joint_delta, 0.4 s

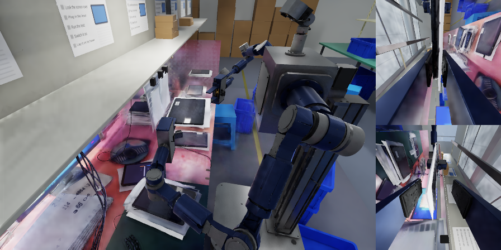R joints -53 20 20 -127 17 -17 -51, 316 -130 404, 35 94 1, 0 -1 100, 51. L joints -106 -60 121 -91 57 -57 -1, 439 132 397, 10 -99 -1, -1 1 -100, 11. Camera 228 774 830, 18 -81 -56, -98 -22 -1

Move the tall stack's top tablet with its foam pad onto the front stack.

R451371510489530386475501 L499500500498497499496489
